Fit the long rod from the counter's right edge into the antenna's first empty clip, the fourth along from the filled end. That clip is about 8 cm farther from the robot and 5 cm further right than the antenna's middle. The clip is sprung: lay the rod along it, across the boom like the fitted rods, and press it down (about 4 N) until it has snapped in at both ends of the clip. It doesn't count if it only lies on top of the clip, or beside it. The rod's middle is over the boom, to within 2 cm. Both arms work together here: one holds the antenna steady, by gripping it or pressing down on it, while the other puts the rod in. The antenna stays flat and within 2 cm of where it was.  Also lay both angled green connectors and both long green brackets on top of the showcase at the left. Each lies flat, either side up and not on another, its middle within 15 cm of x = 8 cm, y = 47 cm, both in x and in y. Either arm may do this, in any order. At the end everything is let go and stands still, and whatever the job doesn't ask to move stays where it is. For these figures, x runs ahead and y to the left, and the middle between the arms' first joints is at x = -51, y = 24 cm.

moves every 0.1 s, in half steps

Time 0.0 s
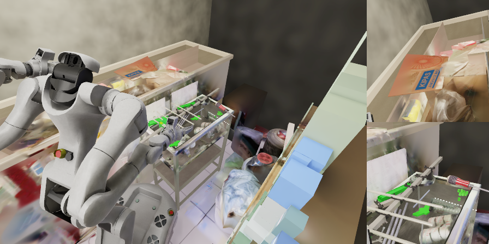C541 R498685459534539586593500464119e421632318 L355613494537538585583528451119e315629360

R506504510496496502460 L511506506498504496460
R512506519494494500460 L522510511499506492460
R516506534492488501460 L540520523497512488461
R520508544488486503474 L554528532497516482487
R525506550488484503482 L565532532494518481494e459498528
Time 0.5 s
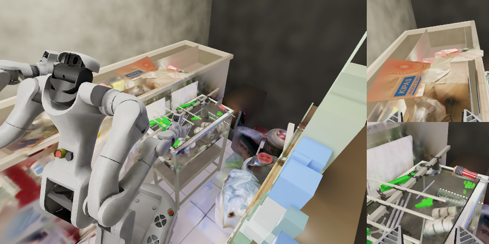C541 R502688464526547584596499471051e431647324 L365619499549536579580516443061e309629364

R524502553488484503500 L569530530494516481500e454498536
R527504554488484503500 L571532525493514483500
R527502554488484503500 L575532523493514483500
R528506553487486501500 L576532521493514483500
R528506553487488501500e623548588 L577530518491512484500
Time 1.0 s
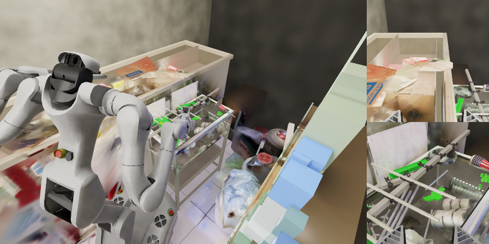C541 R507692476513557581599500484048e458669344 L384628504565532569574498432061e297629377

R528506551488490503500e616532587 L580528515489510485500
R535506548487492501500 L581530512488510486500e456514583
R531506548489494500500 L580530510488508486500e461516590
R532506547489496500500 L580526510488506486500
R537510543487500499500 L578524507487504488500
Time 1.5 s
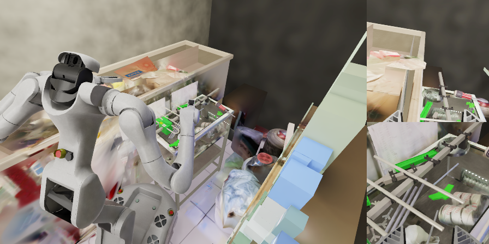C541 R511695487506566575600503490049e485670360 L404636507573531560567479429061e287631398

R537510543487500499500e603462551 L580526506487504488500
R534510546487502499500 L585526502487506488500
R533506554489504500500 L580526506487504490500
R531504554489508500500 L579528509487502495500
R528506553489510500500e546476574 L577530509488504496500
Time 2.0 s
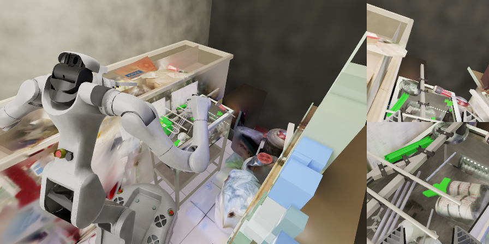C541 R515700498506575566599504487049e502664376 L425645506578533553562463431061e284631425

R529504555490512502500e537476574 L575532508488506498500
R528500558492516501500 L573536513489504500500
R524498557492518501500 L569538515492504506500
R515498557493518503500e527472560 L564536519495504509500
R514498555494520502500e534464546 L556534525496504512500
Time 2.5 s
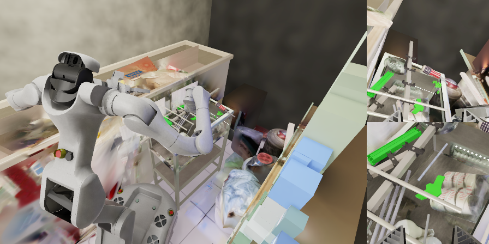C541 R517704510511581557597505475049e509659392 L443660506579543544561456434061e291625456

R527496550496522500500 L549530530499504513500
R519496546496520500500 L545520540502504514500e562538583
R528488542497522499500e578398522 L546518537502504514500e568562570
R538476545499522498500 L546522527501506517500
R538468549501520497500 L540526523501506519500
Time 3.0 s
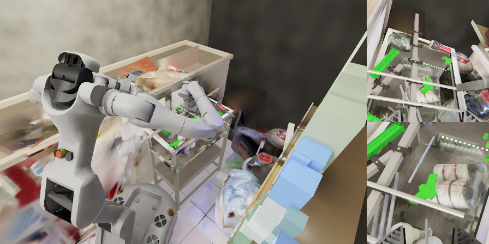C541 R517709517517586549592504461049e522642399 L452672511572557539565464433061e306630476

R526474548501520497500e534416546 L533528523501506519500
R525470550501520497500 L530534520499508520500
R525462561504520498500 L524536521500508522500e559464564
R516470560502520499500 L519534520503506523500e555418577
R508482557500522500500e498434574 L513522536505502524500
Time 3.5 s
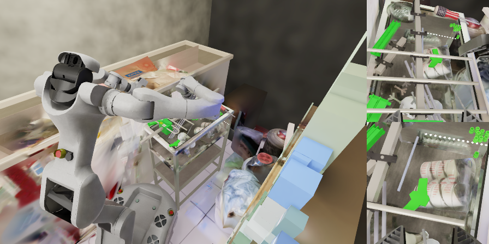C541 R519712524524588540584502446049e526626411 L458687511561572532566476429061e322626491

R511480563500522500500 L512512545507502523500
R510486565502520499500 L516508545508504520500
R503508550497520499500 L519512540508504520500
R503524540496520500500e468484565 L517522532505504522500e581420538
R504522542500518500500 L520518533505504522500
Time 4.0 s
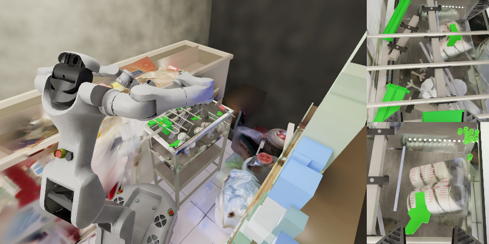C541 R522714535531589533573500432049e520620428 L459697517546583532566492426061e339607503

R504532535500516500500 L523522534504504520500
R503548523498516501500 L518536529502506521500
R500548515498512501500e471504534 L514548529499504520500
R497542510499508503500e478496526 L513554527499502518500e577476503
R502508516 L512558530495502515500e575476499
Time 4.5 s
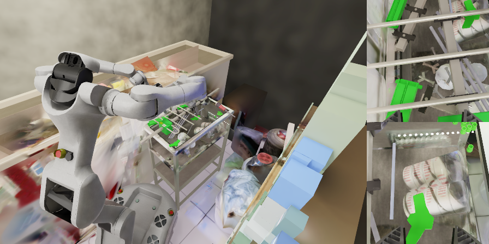C541 R523724538533590528566500425049e514621435 L462709524532590530565503424061e358601506

R503496512 L520546544498500512500
R500498504 L515552546497498510500
Re501474508 L512562540495496509500
Re502468510 L505554533495496509500e555502491
R502484514 L503540523496498506500e547496489
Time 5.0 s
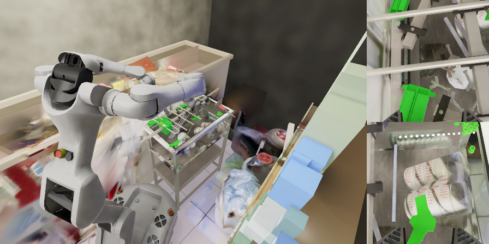C541 R523724539533590529565500424049e513618437 L465722534524593527567505425061e372601504

R502496504 L507514512
R505504496 L504502505
R504506494
R501502497
hold
